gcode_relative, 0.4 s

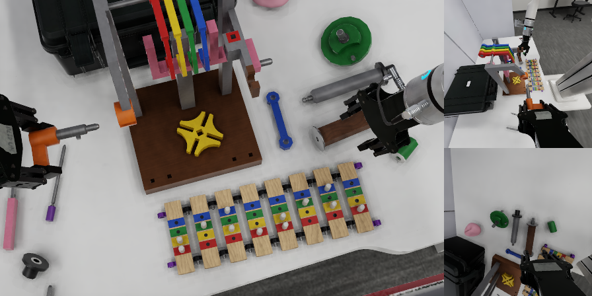R 345 -190 75, 21 28 -94, -93 -26 -28, 43. L 362 194 233, 0 -51 -86, -100 4 -3, 43. Camera 110 69 822, 32 -9 -94, -27 -96 0

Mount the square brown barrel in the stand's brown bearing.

T1 G91 G1 X4.9 Y-8.1 Z-3.3 A-0.8 B1.1 C-3.2 S44.2
T2 G91 G1 X1.9 Y2.2 Z1.7 A0.5 B1.0 C1.9 S28.3
